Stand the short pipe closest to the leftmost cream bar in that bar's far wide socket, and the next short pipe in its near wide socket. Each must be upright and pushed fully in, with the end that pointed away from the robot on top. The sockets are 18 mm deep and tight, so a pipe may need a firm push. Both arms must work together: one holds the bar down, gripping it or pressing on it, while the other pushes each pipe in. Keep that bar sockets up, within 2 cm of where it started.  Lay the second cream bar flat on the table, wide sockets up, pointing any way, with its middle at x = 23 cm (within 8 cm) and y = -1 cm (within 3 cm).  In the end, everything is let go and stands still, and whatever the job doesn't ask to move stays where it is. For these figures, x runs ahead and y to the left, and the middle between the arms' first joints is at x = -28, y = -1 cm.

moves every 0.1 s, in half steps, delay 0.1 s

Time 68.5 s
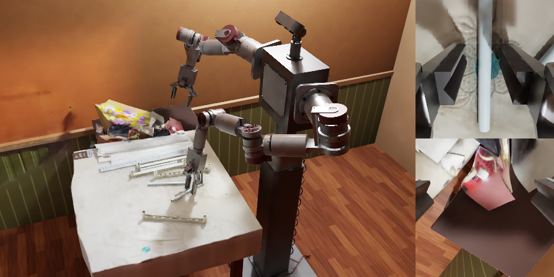C534 R462790756473596494415479549082e482744811 L479827628482598491434495575031e539729593

L496500492
L496502492e499490508
L496502492e499488508
L500500500500500500500
L500500500
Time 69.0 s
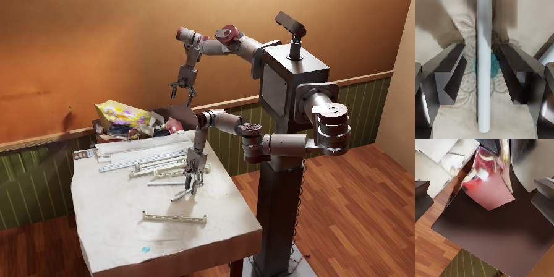C534 R462790756473596494415479549082e482744811 L479827628482598491435495576031e539728593

L498498495
L498496493
L498494495
L496494492
L496494492500498500469
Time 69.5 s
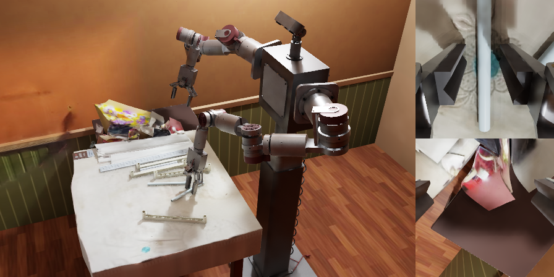C534 R462790756473596494415479549082e482744811 L479827629482598491435495576031e539728592

L496494492500498500469
L493494495499498502481
L494494494499498502490
L498494495500498500490
L497496490500498500490
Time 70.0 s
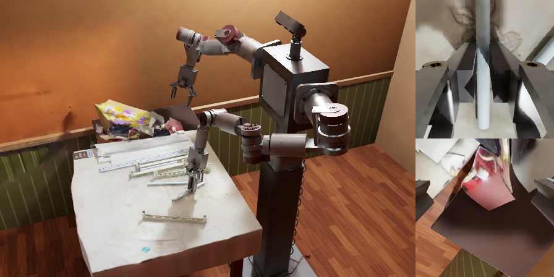C534 R462790756473596494415479549082e482744811 L480827629483598491435495576011e538727591

L494496492
L494498492
L494496492
L496496494
L494498494
L494498492
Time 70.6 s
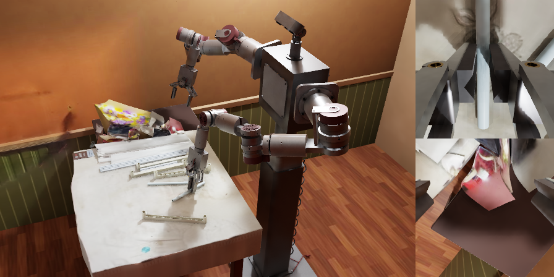C534 R462790756473596494415479549082e482744811 L480827629483598492435495576011e538727591

L496496492
L496496492
L494496494
L494496494
L494498492
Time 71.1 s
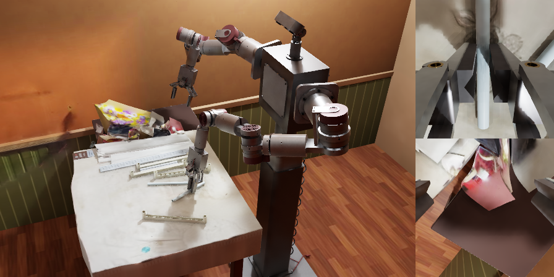C534 R462790756473596494415479549082e482744811 L480827629483598492435495576011e538727591

L494498492
L496498492
L496496492
L494496494
L494496492
L496498492
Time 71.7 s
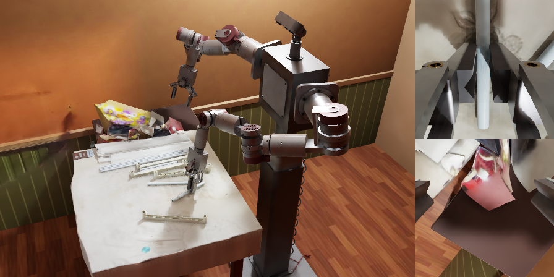C534 R462790756473596494415479549082e482744811 L480827629483598492435495576011e538727591

L494498494
L494498492
L496496492
L496496492
L494498492
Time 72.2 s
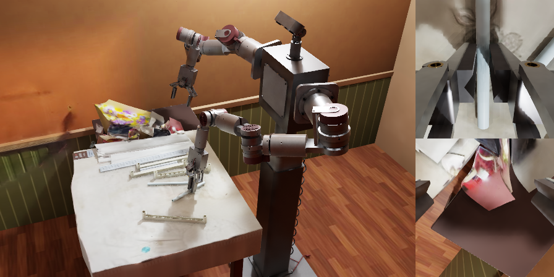C534 R462790756473596494415479549082e482744811 L480827629483598492435495576011e538727591

L494498494
L494496494
L496496494
L496496492
L496498492
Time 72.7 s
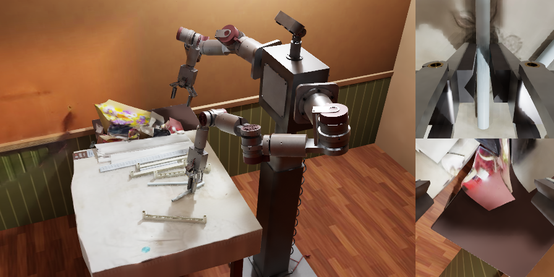C534 R462790756473596494415479549082e482744811 L480827629483598492435495576011e538727591

L501498492501498496509
L507496492505498493500
L520496490514498486500
L529498485518498479500
L530498481519496477500
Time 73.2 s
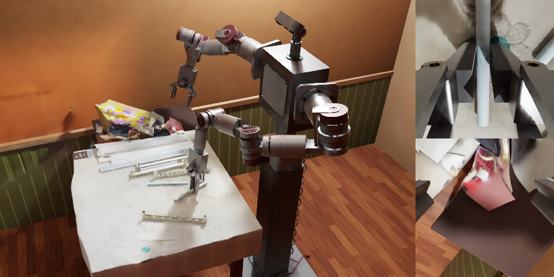C534 R462790756473596494415479549082e482744811 L484826629490600498436495577012e537727587

L533496484519496477500
L524496485514496484500
L513498488510496489500
L503500491504498495500
L498500493
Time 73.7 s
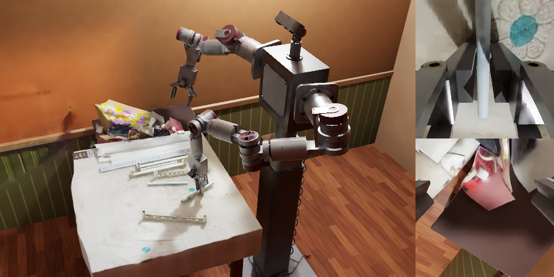C534 R462790756473596494415479549082e482744811 L490826627505599511435495576012e535728579

L496498492
L496498492
L496498492
L496498492
L496498494
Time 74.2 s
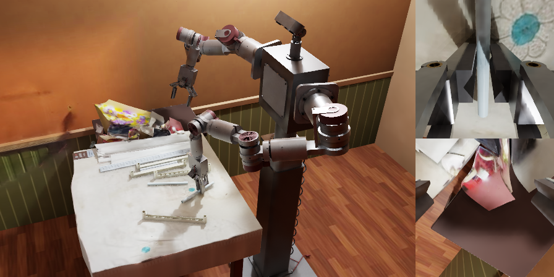C534 R462790756473596494415479549082e482744811 L491826627506599511435495575012e535728579

L496498494
L496498492
L496498492
L496498494
L496498494
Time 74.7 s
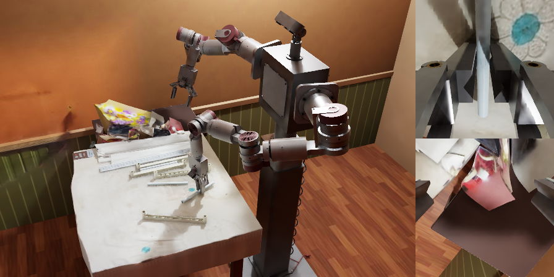C534 R462790756473596494415479549082e482744811 L491826627506599511434495575012e535728579

L496498492
L496498492
L496498492
L496498494
L496498494
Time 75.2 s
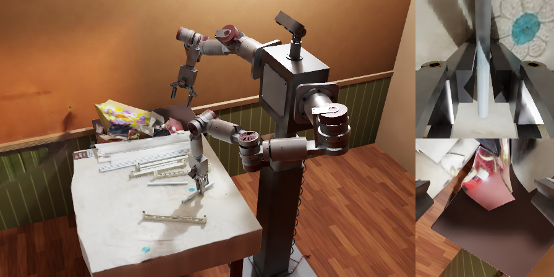C534 R462790756473596494415479549082e482744811 L491826627506599511435495575012e535728579

L496498494
L496498492
L496498492
L496498494
L496498494
L496498492
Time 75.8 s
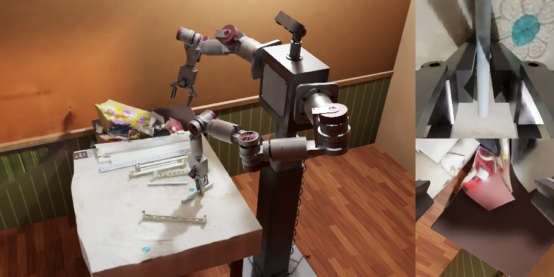C534 R462790756473596494415479549082e482744811 L491826627506599511434495575012e535728579

L496498492
L496498492
L496498494
L496498494
L496498492
L496498492
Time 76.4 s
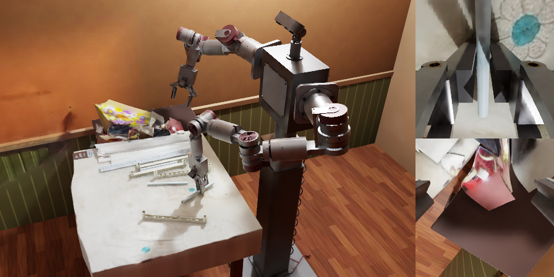C534 R462790756473596494415479549082e482744811 L491826627506599511434495575012e535728579

L496498492
L496498494
L496498494
L496498492
L496498492
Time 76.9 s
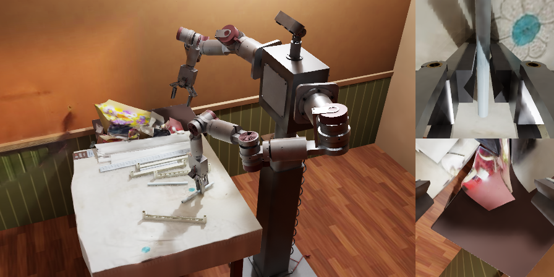C534 R462790756473596494415479549082e482744811 L491826627506599511434495575012e535728579

L496498494
L496498494
L496498492
L496498492
L496498494
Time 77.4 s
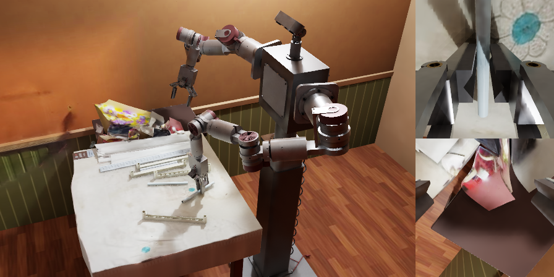C534 R462790756473596494415479549082e482744811 L491826627506599512435495575012e535728579

L496498494
L494498492
L496498492
L496498492
L496498494
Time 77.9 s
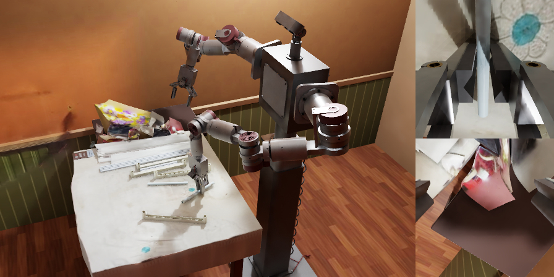C534 R462790756473596494415479549082e482744811 L491826627506599511434495575012e535728579

L496498494
L496498494
L496498492
L496498492500498500490
L496498492
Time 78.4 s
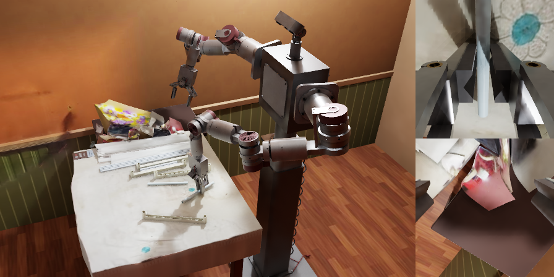C534 R462790756473596494415479549082e482744811 L491826627506599511435495575011e535728579

L496498492498498499490
L496498494498498499490
L496498494500498500490
L496498494
L496498492
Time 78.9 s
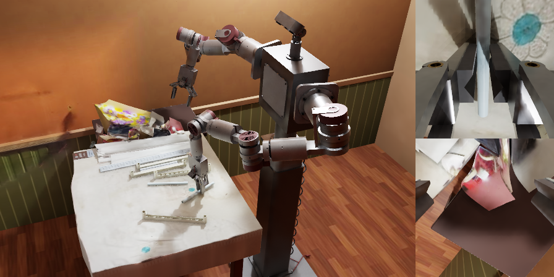C534 R462790756473596494415479549082e482745810 L491826627506599511434495575011e535728579

R501500485497500501493 L496490492
R504502472496498501493 L496480492
R511502438491494501487 L489462490496502505490
R516502412486494504491e471504456 L482448485494506511490
R520502384480492503487e467506444 L466436475488512523490
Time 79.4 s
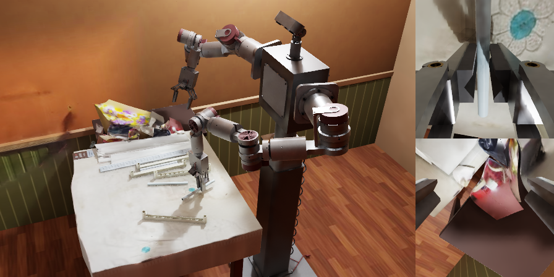C534 R464791748473596489415482549071e480747804 L491821627505599510436495576011e534725576

R518500371479490505491 L453430466484516533490
R524502362477488505487 L443432458482522540490
R527502359477488505491 L438434455478524543490
R528502361477490505487 L435440451476526544490
R529502359477490505491 L434444453477526547490
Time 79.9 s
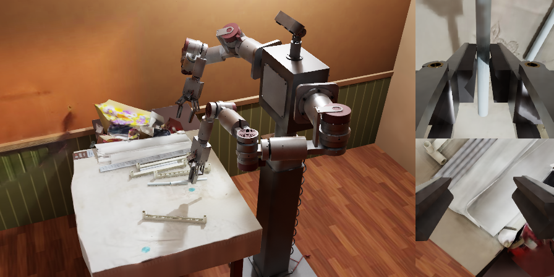C534 R470792715471590469412487546052e474753785 L480806620474596497454490588011e532717566

R528504361478490503487 L432458453477526547490
R527504363478490503491 L429468449477526547490
R529508366477490505488 L428478447478524545490
R529512364477490505492 L428486447478524545490
R530518366478490503488e546546455 L430490447478526545490
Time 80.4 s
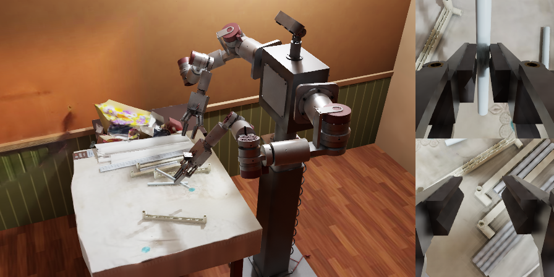C534 R476793679470580448409493540034e477760769 L463797609435575491481495598011e533717556

R530522368478490503491e551548459 L432492446476526544490
R532528369478492501488 L431492444476524544490
R532528369480492503492 L430492446478524545490
R532528369480490503489 L433492444478524545490
R532526369478490503492 L435492445475526546490
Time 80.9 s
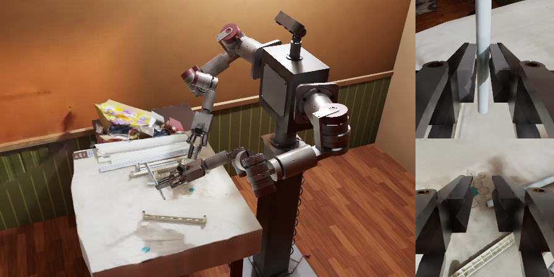C534 R482798644473567431406497534016e488770758 L445795598409541499505512599011e538728545

R530526368478492503492 L443500452478522539490e530552470
R532526369480492503500 L453508458482518532490e524548487
R530526373480490503493 L470514470488510521490
R526526378482490504500 L483518481489506513490
R517528393486494504500 L491512490497502508490
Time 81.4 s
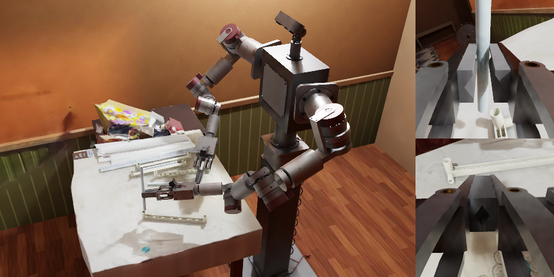C534 R488805611477552418404500527000e497773746 L433798589402515510514529595011e543739540

R510530406489496500500 L496508494
R503534420494498500500 L498500495
R497534431 L496494494
R495530441 L496492494
R495524447e529480447 L496490492
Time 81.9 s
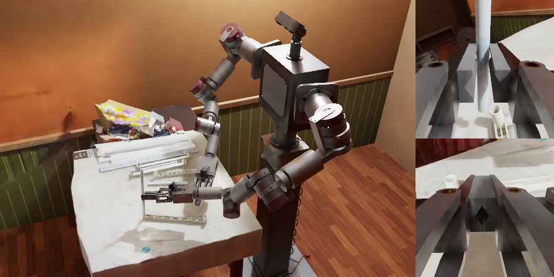C534 R488815590478547414403501526000e503769731 L433800589402514511515530594011e543741542

R498516463e530488462 L496492492
R504510476 L494492494
R502504488 L494492494
R502500494 L496490492
L496492492
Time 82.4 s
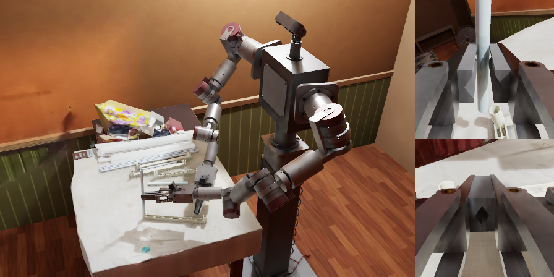C534 R487819583478546414403501525000e507766723 L433800589402514511515530594011e543741542

L494492492
L496492494
L496492494
L496492492
L496492492
L494492492
L494492492
L496492494
L496492494
L496492492
L496492492
L496492492
L496492492
L496492494
L494492494
L494492492
L496490492
L496490492
L496492492
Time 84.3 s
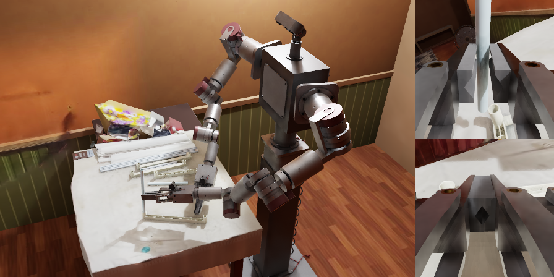C534 R487819583478546414403501525000e507766723 L433800589402514511515530594011e543741542

L496492494
L494492494
L494492492
L496492492
L496492492
L494490492
R497502490 L496492492
R493506478 L496492494
R497506480 L496492494
